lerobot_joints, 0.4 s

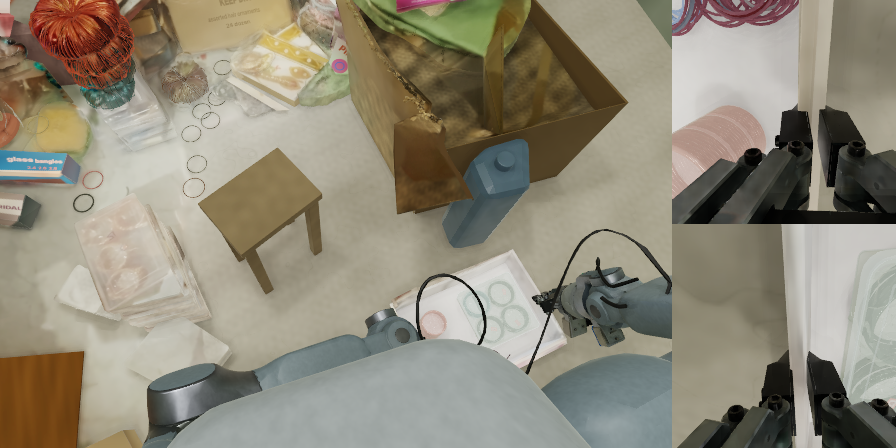R joints -38 14 -67 76 -95 0 2, 218 -543 26, 29 4 -96, -11 99 0, 9. L joints 35 -89 64 -73 59 1 57, 181 -214 30, -1 -28 -96, -11 95 -28, 6. Camera 90 0 1186, 36 -11 -93, -30 -96 0
{"right_j1.pos": -37.9, "right_j2.pos": 13.8, "right_j3.pos": -66.7, "right_j4.pos": 75.8, "right_j5.pos": -95.0, "right_j6.pos": 0.4, "right_j7.pos": 1.9, "right_grip.pos": 9, "left_j1.pos": 34.5, "left_j2.pos": -89.5, "left_j3.pos": 64.4, "left_j4.pos": -72.6, "left_j5.pos": 58.6, "left_j6.pos": 0.7, "left_j7.pos": 56.6, "left_grip.pos": 6}

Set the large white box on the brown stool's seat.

{"right_j1.pos": -36.8, "right_j2.pos": 10.3, "right_j3.pos": -66.4, "right_j4.pos": 80.5, "right_j5.pos": -95.4, "right_j6.pos": 1.7, "right_j7.pos": 0.9, "right_grip.pos": 0, "left_j1.pos": 33.8, "left_j2.pos": -88.4, "left_j3.pos": 63.6, "left_j4.pos": -77.0, "left_j5.pos": 58.2, "left_j6.pos": 1.5, "left_j7.pos": 60.0, "left_grip.pos": 0}
